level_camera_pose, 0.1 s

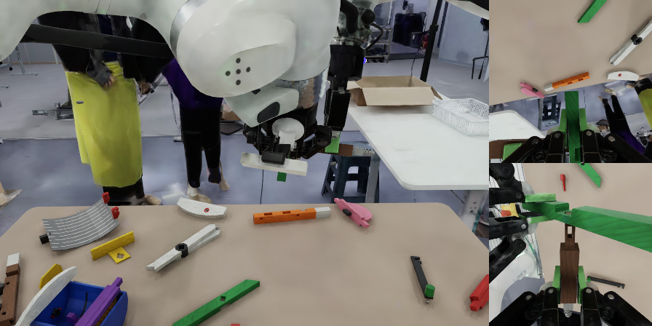R 145 248 575, -12 93 -36, 13 37 92, 21. L 61 264 547, 1 88 47, -98 -8 17, 14. Camera 567, -1 44 90, 100 2 0
R536562394488593464513537592021 L515566387501588547402492517014

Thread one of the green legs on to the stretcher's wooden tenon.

R536562394488593465513537592000 L516566387501589546402492517000
